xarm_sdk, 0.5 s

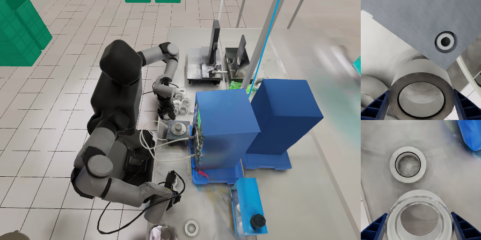R 260 -434 137, 9 38 -92, 96 -27 -2, 70. L 206 119 49, 1 0 -100, -82 -58 -1, 68. Camera 320 -664 1143, -1 57 -82, 100 2 0
right.set_servo_cartesian([260.3, -434.2, 136.9, -179.0, -23.1, 74.2])
right.set_gripper_position(579)
left.set_servo_cartesian([206.2, 118.7, 49.0, -179.6, -0.1, -54.8])
left.set_gripper_position(562)

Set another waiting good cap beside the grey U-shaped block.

right.set_servo_cartesian([283.3, -290.7, 185.0, -180.3, -34.4, 96.2])
right.set_gripper_position(237)
left.set_servo_cartesian([205.4, 118.4, 34.8, -179.7, 0.0, -54.7])
left.set_gripper_position(689)
